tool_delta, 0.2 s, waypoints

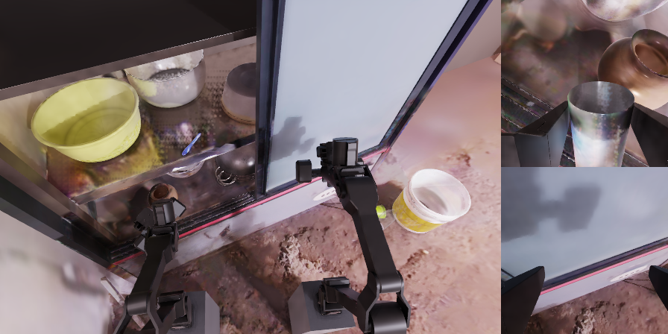R 212 657 465, -7 66 75, 100 1 8, 86. L -328 841 367, -49 65 58, 59 -24 77, 45. Camera 932, -1 82 57, 100 1 0

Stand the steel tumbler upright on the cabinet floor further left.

R500500500500500500500 L510498510501504502494
